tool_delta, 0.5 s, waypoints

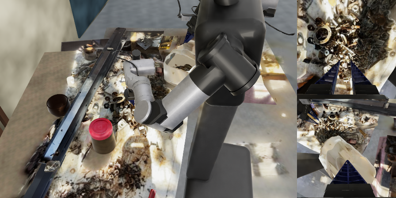R 200 782 1155, -52 81 -27, -22 18 96, 0. L -52 905 819, -5 97 26, 99 1 15, 36. Camera 985, 0 73 68, 100 0 0

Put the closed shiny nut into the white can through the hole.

R500500500 L497501537500500498499
